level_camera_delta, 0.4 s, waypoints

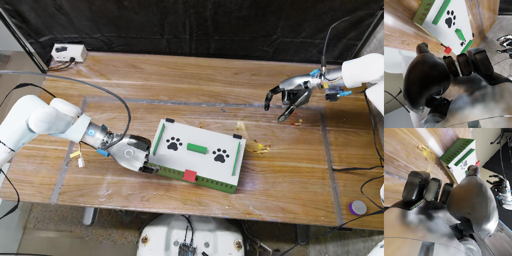R 264 762 444, -44 69 -58, 32 -48 -82, 61, tips -34 -126 242, -32 -199 243, -7 -144 142, 13 -146 137, 32 -150 128. L -146 822 302, 22 94 27, 95 -14 -26, 57, tips -39 135 234, -40 205 235, -12 153 144, 5 159 133, 24 162 123. Camera 1038, 0 89 46, 100 0 0

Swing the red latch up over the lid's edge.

done
